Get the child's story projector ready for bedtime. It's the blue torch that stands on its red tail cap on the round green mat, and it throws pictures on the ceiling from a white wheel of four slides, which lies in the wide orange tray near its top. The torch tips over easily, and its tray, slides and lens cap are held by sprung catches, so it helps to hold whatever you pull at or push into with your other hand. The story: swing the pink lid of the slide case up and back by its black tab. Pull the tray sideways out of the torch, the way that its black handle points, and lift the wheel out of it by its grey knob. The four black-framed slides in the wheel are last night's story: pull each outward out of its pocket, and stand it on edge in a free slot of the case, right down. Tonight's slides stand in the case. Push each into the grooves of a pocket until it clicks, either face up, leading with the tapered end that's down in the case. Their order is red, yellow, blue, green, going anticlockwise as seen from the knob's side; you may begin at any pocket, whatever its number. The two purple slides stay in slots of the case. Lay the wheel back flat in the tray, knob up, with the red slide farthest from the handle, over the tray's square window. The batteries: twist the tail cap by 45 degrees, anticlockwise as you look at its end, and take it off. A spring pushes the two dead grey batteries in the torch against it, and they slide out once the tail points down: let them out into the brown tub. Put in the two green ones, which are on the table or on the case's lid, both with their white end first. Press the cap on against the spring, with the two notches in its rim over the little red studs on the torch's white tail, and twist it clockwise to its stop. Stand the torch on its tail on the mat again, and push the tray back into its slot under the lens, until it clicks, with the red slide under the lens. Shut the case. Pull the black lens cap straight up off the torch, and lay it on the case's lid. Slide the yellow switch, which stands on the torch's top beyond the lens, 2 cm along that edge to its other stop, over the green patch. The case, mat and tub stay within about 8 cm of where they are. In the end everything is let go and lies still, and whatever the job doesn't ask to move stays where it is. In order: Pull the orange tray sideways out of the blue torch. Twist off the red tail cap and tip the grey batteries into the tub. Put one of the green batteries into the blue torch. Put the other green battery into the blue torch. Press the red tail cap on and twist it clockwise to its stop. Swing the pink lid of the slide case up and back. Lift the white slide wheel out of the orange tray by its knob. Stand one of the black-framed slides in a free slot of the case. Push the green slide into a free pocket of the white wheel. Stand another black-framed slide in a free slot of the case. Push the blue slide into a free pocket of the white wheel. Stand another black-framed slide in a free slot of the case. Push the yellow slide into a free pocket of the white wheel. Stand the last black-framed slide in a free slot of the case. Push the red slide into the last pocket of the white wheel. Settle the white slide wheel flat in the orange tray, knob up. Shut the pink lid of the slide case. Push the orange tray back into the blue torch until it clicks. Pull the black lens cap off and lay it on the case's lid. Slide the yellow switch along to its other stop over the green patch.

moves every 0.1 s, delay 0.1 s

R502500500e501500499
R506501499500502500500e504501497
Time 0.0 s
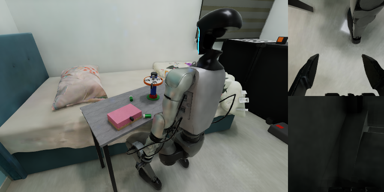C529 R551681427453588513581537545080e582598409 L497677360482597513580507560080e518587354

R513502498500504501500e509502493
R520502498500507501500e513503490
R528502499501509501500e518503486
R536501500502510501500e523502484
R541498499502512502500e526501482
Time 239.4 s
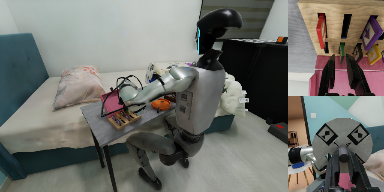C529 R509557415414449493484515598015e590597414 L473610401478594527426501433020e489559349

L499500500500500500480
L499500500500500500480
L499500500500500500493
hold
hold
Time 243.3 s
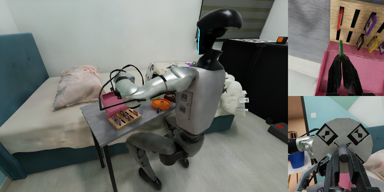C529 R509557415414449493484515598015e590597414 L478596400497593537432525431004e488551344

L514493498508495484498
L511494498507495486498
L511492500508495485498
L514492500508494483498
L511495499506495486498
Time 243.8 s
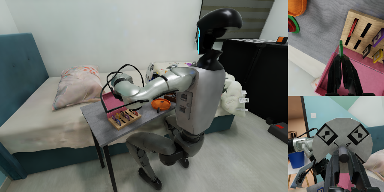C529 R509557415414449493484515598015e590597414 L484594400514588546445545430004e489550340

L511494500507494486498
L511493500508493483498
L514492499509491480498
L514490501510491479498
L514490501510490478498
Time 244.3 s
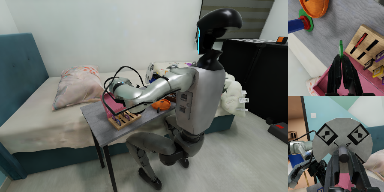C529 R509557415414449493484515598015e590597414 L489592399528577557465563431004e492551335

L513490502511490478498
L512490501511490478498
L511490501511490479498
L510490500510489479498
L510490500510489479498
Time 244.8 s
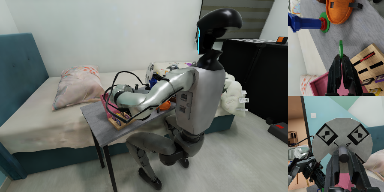C529 R509557415414449493484515598015e590597414 L495588399539558572497579438004e496554331

L509489500510489479498
L510489500510490479498
L509489499510490479498
L509490498510489478498
L508490497510489478498
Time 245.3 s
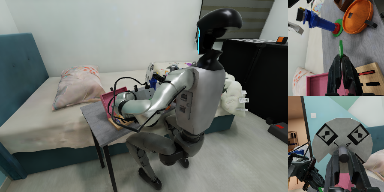C529 R509557415414449493484515598015e590597414 L498584399540535585530582452004e501557326

L508490497510489478498
L508490497509489479498
L508491497509489478498
L507490496509489478498
L507491496509489478498
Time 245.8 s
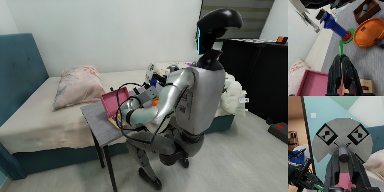C529 R509557415414449493484515598015e590597414 L501580398532512594559575470004e507560322

L507491495509490478498
L507491496509490478498
L506490495510490478498
L506490495510489478498
L506490495509489477498
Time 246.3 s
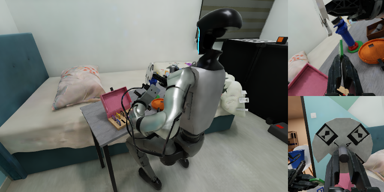C529 R509557415414449493484515598015e590597414 L503575397517491598582557491004e514563319

L506490495509490477498
L505490495509491477498
L505490495510491478498
L505495496506494484498
L504498498503497491498
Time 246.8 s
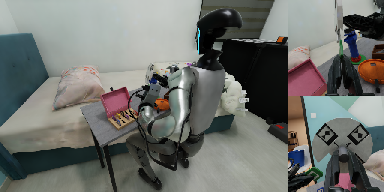C529 R509557415414449493484515598015e590597414 L504570395499475597594533509004e520564317

L503501499501499495498
L503502498500499496498
L504502498500499497498
L504502498
L504502499
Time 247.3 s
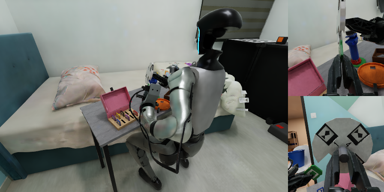C529 R509557415414449493484515598015e590597414 L504570395498474597594531511004e522564317

L504503499
L504503499
L504502499
L504502499
L504502499
L505502499
L504502499
L504502499
L504503499
L504503499
L503502499
L503502499
L503502499
L503502499
L503502499
L503502499
L504503501
L504503503
L504503503
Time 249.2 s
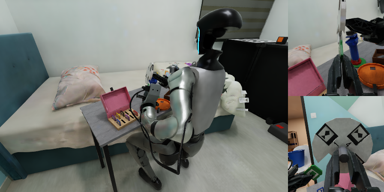C529 R509557415414449493484515598015e590597414 L504570396497474597595530511004e522565317

L503500504
L503499504
L503499504
L503498504
L503497505
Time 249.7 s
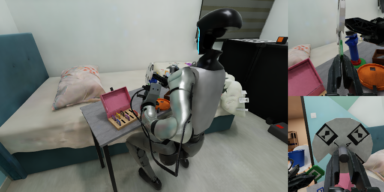C529 R509557415414449493484515598015e590597414 L504570397497475597595530511004e522565317

L503496506
L503496506
L503497506
L503497506
L502498504
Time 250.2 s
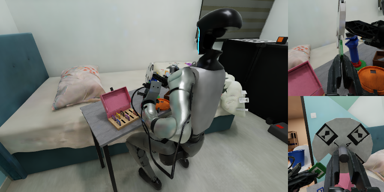C529 R509557415414449493484515598015e590597414 L505568400496475597595529511004e522566318

L502499502
hold
hold
hold
hold
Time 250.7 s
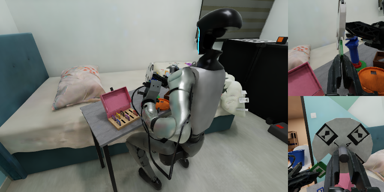C529 R509557415414449493484515598015e590597414 L505568400496475597595529511004e521566318

hold
L501497505
L501494509
L502492513
L502491514
L502492514
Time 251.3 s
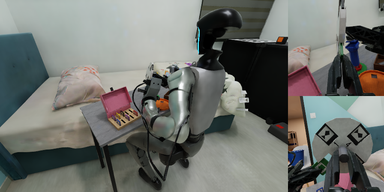C529 R509557415414449494484515598015e590597414 L505565404496474596595529512004e520567319

L502492514
L501496509
R500501497 L501498505
hold
hold
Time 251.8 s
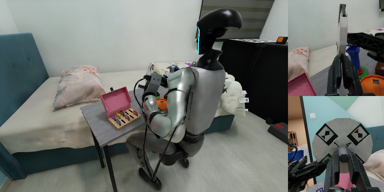C529 R509556416414449494484515598015e590597414 L506563407496474597595529512004e518567320

hold
L501501501499501499518
L501501501500501499518
L500499500500501500512
R501499504
R501499504
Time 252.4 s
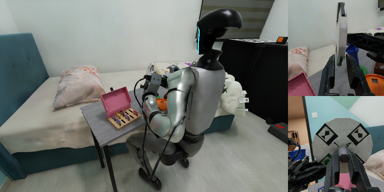C529 R509557414414449492483515597015e590597414 L506564408498476597595529510020e518567320

R500499503 L498499499
R500499502 L498499499
R500500502
L499499499
L498502494
L498506489
L497509486
L497507488
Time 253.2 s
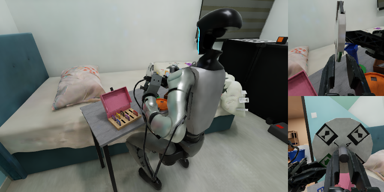C529 R509557415414449493483514597015e590597414 L506565405498476597595529509020e519567319

L497506488
L497507488
L497508487
L497508488
L498505491
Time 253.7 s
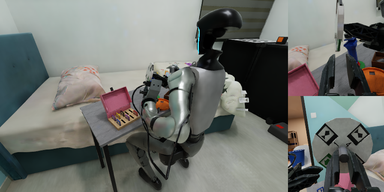C529 R509557415414449493484515598015e590597414 L506568400498475597595529509020e521566318

R500500501504502500490 L497505492
R499500501508504499490 L497505492
R499500501511505499490 L496506492
R499500501512505499490 L496506492
R499500501516506500490 L497504494
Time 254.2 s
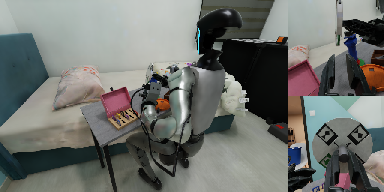C529 R509557416414450493488506599015e590597415 L505570397499475597595530509020e522565318

R498500502520507500490 L498503496
R498501503523508500490 L499502498
R498502503523509500490 L499502499
R498501503523509500490 L499502499
R498501503524509500490 L499502499
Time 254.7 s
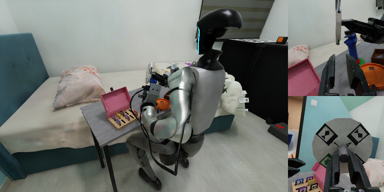C529 R508557416413453487498476597015e590595419 L504570397498475597595530509020e522565318

R498500503524509501490 L499502499
R498501504524508501490
R499501504524508501490
R499501504524508501490
R499500503524508501490
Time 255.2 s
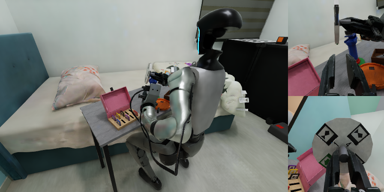C529 R507558417412458480508445583015e590593424 L504571397498475597595529510020e522565318

R499500504524508502490
R500500504524507502490
R500499503524507503490e502489515
R501498502524506503490
R501499500524506503490
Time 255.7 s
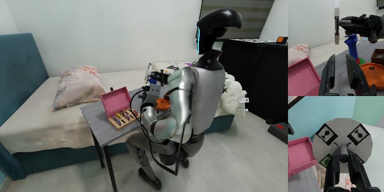C529 R507558417411463474516420557015e590590428 L504571397498475597595529510020e522565318

R501499500519504503490
R502498500515504503490
R502497501512503503490
R502497502512503502490
R501496502509503502490
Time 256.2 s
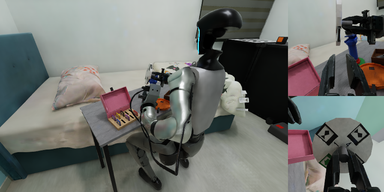C529 R508559415411467468520409537015e591587431 L504571397498475597595529510020e522565318

R501496502508503502490
R501496503507502503490
R501496503508502503490
R502496503508502503490
R501496504508503502490
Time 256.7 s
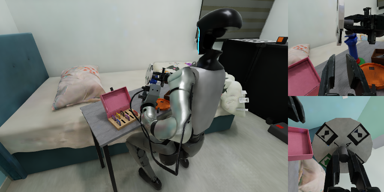C529 R508559414412469465522406527015e591586432 L504571397498475597595529510020e522565318

R502495503508503502490
R502495503507503503490
R501496504505503502490
R500496505503502502490
R500496505
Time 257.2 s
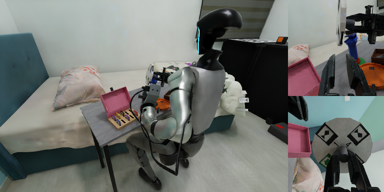C529 R509559413412470464524405520015e591586433 L504571397498475597595529510020e522565318

R500497506
R499497507
R499497507
R499497506
R500497506
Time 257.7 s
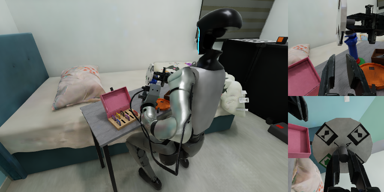C529 R509558413412470463525405520015e591586433 L504571397498475597595529510020e522565318

R500497506
R500497506
R500497506
R499497506
R499497506
R499497505
R500497505
R500497504
R500497504
R500497504
R500497504
R499497504
R499497503
R500498504
R500498504
R500498503
R499498503
R499498503
R500498503
R500498503
R500498503
R500497503
R500497503
R500498503
R499498504
R499498504
R499498504
R500498504
R500498503
R500498503 L502495503500499500500
R499498504 L503490507501498500500
R499498503 L503491507
R500498503 L503490509
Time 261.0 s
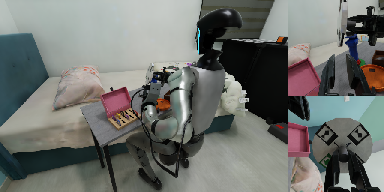C529 R509558414412470464525405519015e592585433 L505569398495474596595527512020e523565317

R500497503 L503489510501498501500
R500497503 L503490508
R500498503 L503493507
R499498504 L502495506
R499498504 L502494506
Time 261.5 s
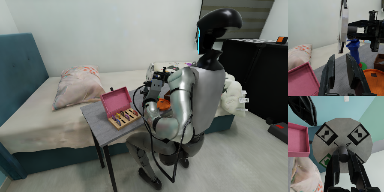C529 R509558413412470464525405519015e592585433 L505567401493474596595527514020e523566318

R499498504 L501495506
R499498504 L501495506
R499498504 L501496505
R500498503 L502496504
R500497502 L502497504
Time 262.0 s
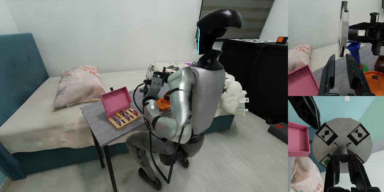C529 R509558414412470464525405519015e592585433 L505566402493474596595527515020e522567318

R500497502 L502496504
R500497502 L502497504
R500498502 L502497504
R500498502 L502497504
R500498502 L502497504
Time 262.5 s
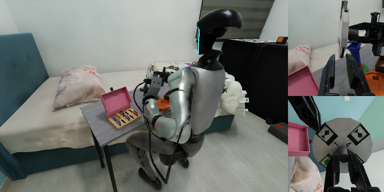C529 R509558414412470464525405519015e592585433 L505565404493474596595527515020e522567319

R500498501 L502497504
R500498501 L502497504
R500499501 L502497504
L502497504
L502497504
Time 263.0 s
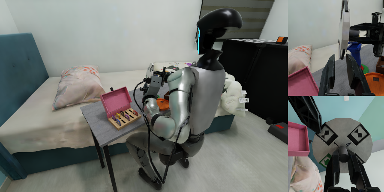C529 R509558414412469464525405519015e591585433 L505565405493474596595527515020e521568319

L502497504
L502497503
L503498502
L503498502
L503497502
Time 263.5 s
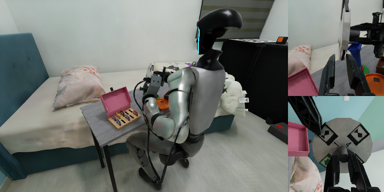C529 R509558414412469464526405519015e591585433 L505565405493474596595527515020e521568320

L502497502
L502497501
L502498501
L502497501
L502497501
L502497501
L502497501
L502497501
L502497501
L501496503
L501495504
L500497503
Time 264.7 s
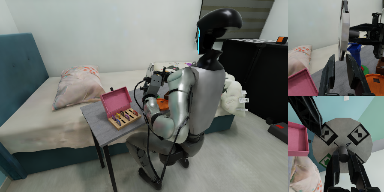C529 R509558414412469465526405519015e591585433 L505564406493474596595528514020e521568320

L500498502
L501498501
L501498501
L501498501
hold
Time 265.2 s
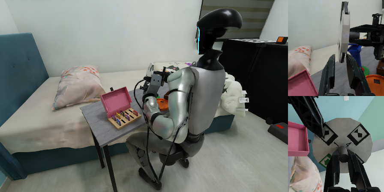C529 R509558414412469465526405519015e591585433 L505564406493474596595528514020e520568320

hold
L500499501500501501480
L500499501500501501480
L500499500500501501493
hold
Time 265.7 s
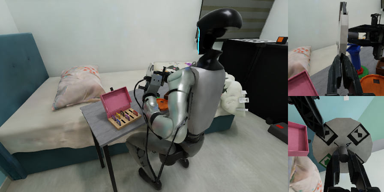C529 R509558414412469465526405519015e591585433 L505564407495474596595528513004e520568320

hold
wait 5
L499500499
L499501498
L499502497
L499502497
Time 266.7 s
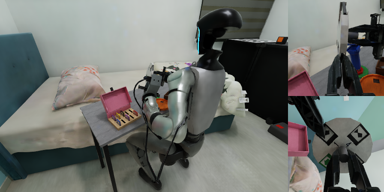C529 R509558414412469464526405519015e591585433 L505564406496474596595529512004e520568320

L499502497
L499502497
L499502497
L498502497
R500499502 L498502497
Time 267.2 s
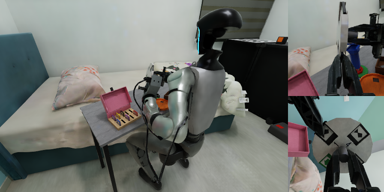C529 R509558414412469464525405519015e591585433 L506564405496473596595529512004e520568320

R500499502 L498503497
L498502497
L499502497
L500502497
L500502497
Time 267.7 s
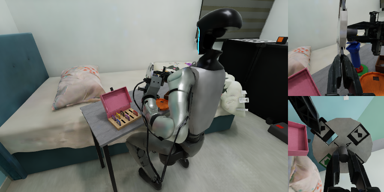C529 R509558415412469465526405519015e591585433 L505565404495474596595529512004e520568319

L500501498
hold
hold
hold
hold
hold
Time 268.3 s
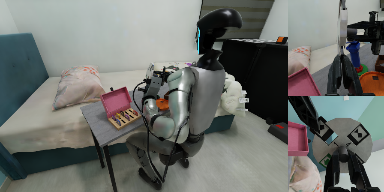C529 R509558414412469465526405519015e592585433 L505565404495474596595529512004e521567319

hold
L499504495
L499507490
L498510486
L499508489
L498508489500501501498
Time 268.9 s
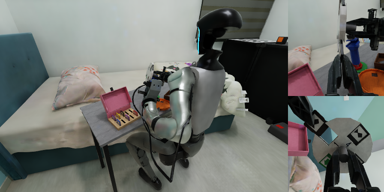C529 R509558415412469465526405519015e592585433 L505568400494474596595529514004e522567318

L499509489499502503498
L498510489498502503498
L497510491494505509498
L495510494492508514498
L492510495490510518498
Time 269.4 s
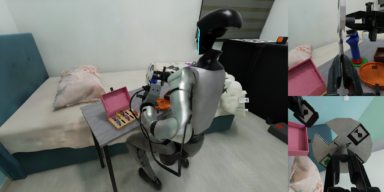C529 R509558415412469465526405519015e592585433 L503572396501478598592538508004e521565318

L490510496489510519498
L489510496489509520498
L489510496489509520498
L490510496489510520498
L490511496488510521498
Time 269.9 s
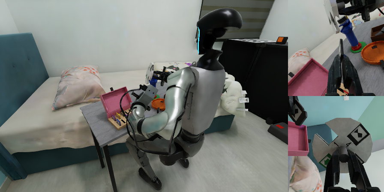C529 R509558415412469465526405519015e592585433 L499576394519495598578561488004e512561319

L489511496488510521498
L488511496488510521498
L487511496488509521498
L487511496488509521498
L487511495488509521498
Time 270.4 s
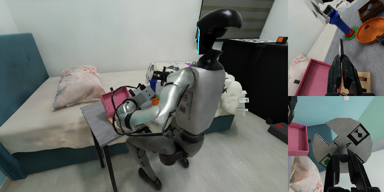C529 R509558415412469465526405519015e592585433 L495580393531518593555577467004e505557322

L486510495488509521498
L486510495488509521498
L486509495488509521498
L489507497492506515498
L488506497493505514498
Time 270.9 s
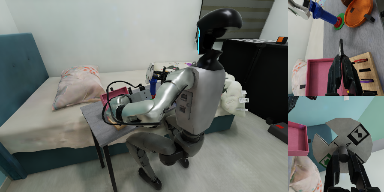C529 R509558415412469465526405519015e592585433 L491584391536541584527582449004e501555325

L488506497493505514498
L488505497492505514498
L488505497492505514498
L488504497493505513498
L488504497493504513498
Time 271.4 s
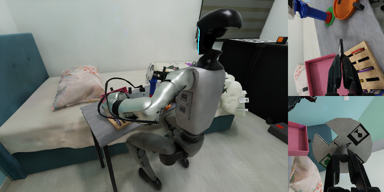C529 R509558415412469465526405519015e592585433 L488587390535554577509580440004e499553327

L489503497494503512498
L489502498495503511498
L490501500495504510498
L490501499495503510498
L490502498495502509498
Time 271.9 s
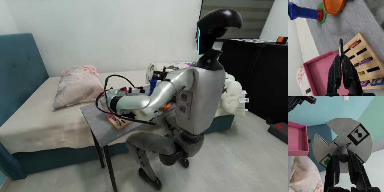C529 R509558415412469465526405519015e592585433 L486588389532563571495576435004e497553328

L491501498496502508498
L492500499497502508498
L492499499497502507498
L492499500497501507498
L493499500497501506498
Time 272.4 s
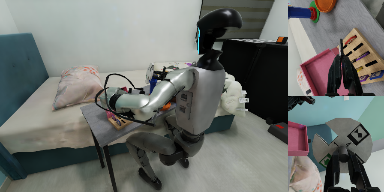C529 R509558415412469465526405519015e592585433 L484589388530568567487572432004e497552329

L492499500497501506498
L491499500497501507498
L491499500498502507498
L492499499497502507498
L492498500498502507498
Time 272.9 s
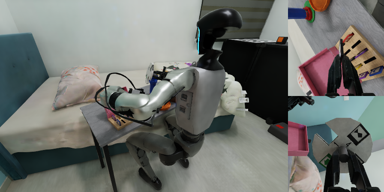C529 R509558415412469465526405519015e592585433 L484590387528572564480569430004e496552329

L491499500497501507498
L491498501498501507498
L492499500498501506498
L493498500498500505498
L494497501499500504498
